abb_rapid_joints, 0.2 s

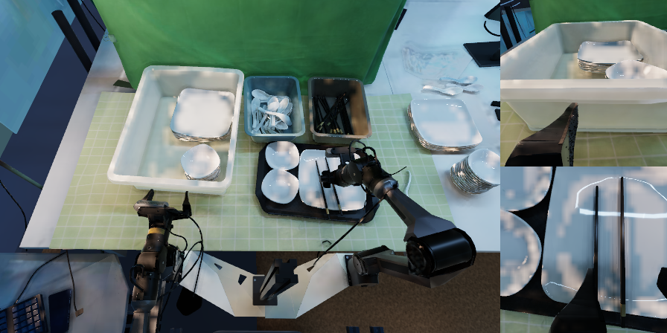R joints 16 75 -43 -3 44 12, 259 -235 100, 30 2 -96, 9 -100 0, 69. L joints 1 1 2 -5 15 7, 182 298 139, 97 -1 -24, -2 -100 -5, 100. Camera -136 46 925, 47 1 -88, 2 -100 0
T_ROB_R: MoveAbsJ [15.8,74.7,-42.9,-3.2,44.4,12.3], vmax, fine, tool0;
T_ROB_R: g_MoveTo 68.6;
T_ROB_L: MoveAbsJ [0.8,1.0,1.9,-5.0,15.2,7.3], vmax, fine, tool0;
T_ROB_L: g_MoveTo 99.8;

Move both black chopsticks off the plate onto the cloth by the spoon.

T_ROB_R: MoveAbsJ [16.2,75.6,-41.0,-3.6,41.8,13.1], vmax, fine, tool0;
T_ROB_R: g_MoveTo 69.4;
